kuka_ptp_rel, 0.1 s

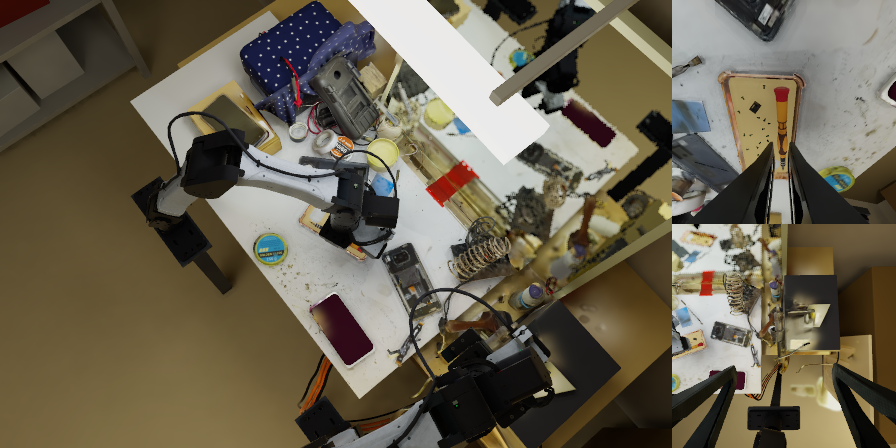R joints -12 76 98 -83 -6 -12, 276 -351 315, 48 0 -88, 2 -100 1, 98. L joints -44 120 91 -63 0 24, 279 37 49, -1 2 -100, -93 -37 0, 17. Camera 22 -255 1338, 19 24 -95, 79 -62 0

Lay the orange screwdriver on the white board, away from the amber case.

L: PTP_REL {A1 -0.03, A2 0.25, A3 -0.53, A4 0.88, A5 0.00, A6 -0.01}
L: GRIP(16.6)
